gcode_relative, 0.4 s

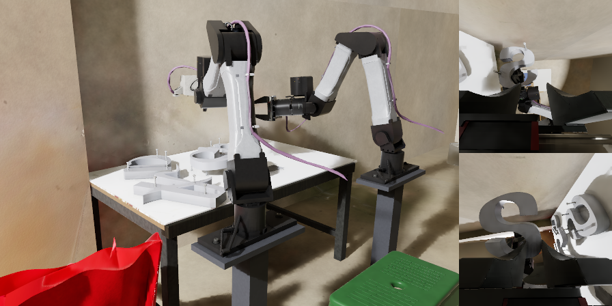R 436 -132 156, 80 59 -9, -17 8 -98, 32. L 433 -52 243, 61 -80 3, -4 1 100, 59. Camera -538 835 378, 71 -65 -26, -67 -74 0

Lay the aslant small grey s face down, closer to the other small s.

T1 G91 G1 X-8.9 Y27.7 Z0.0 A-1.4 B-1.2 C2.3 S0.0
T2 G91 G1 X0.0 Y0.0 Z0.0 A0.0 B0.0 C0.0 S57.9
